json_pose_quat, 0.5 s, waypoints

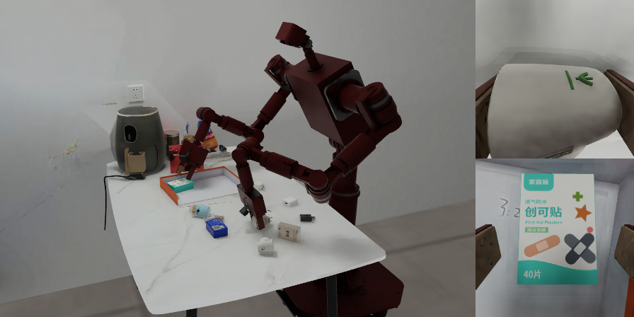R 558 -204 68, 48 15 -87, 31 -95 1, 74. L 386 239 20, -26 -1 -97, 4 -100 0, 55. Camera 986 1678 841, -32 -88 -34, -94 34 0
{"right": {"position": [0.558, -0.204, 0.068], "rotation": [0.038, -0.954, -0.152, -0.255], "gripper": 0.074}, "left": {"position": [0.386, 0.239, 0.020], "rotation": [0.003, 0.991, 0.019, -0.131], "gripper": 0.055}}

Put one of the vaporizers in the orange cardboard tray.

{"left": {"position": [0.385, 0.239, 0.047], "gripper": 0.045}}
